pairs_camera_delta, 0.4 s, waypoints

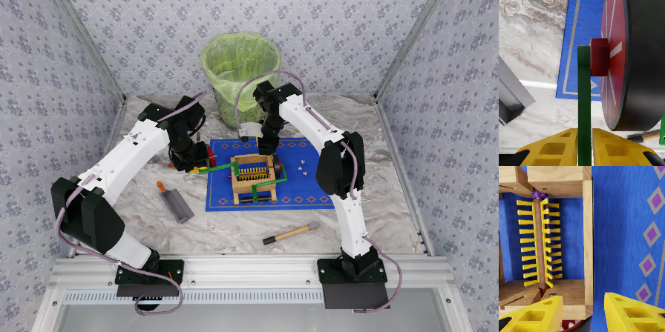R 41 -63 881, -26 52 81, -7 -85 52, 28. L -148 4 774, 19 45 87, 95 -29 -6, 8. Camera 853, -1 -50 -87

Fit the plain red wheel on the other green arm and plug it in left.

R: position x=-1 y=+6 z=+19 rotation rx=+1.5 ry=+1.0 rz=-1.5 grip=+1 | L: position x=-3 y=+22 z=+54 rotation rx=-7.4 ry=+0.5 rz=+3.2 grip=-8
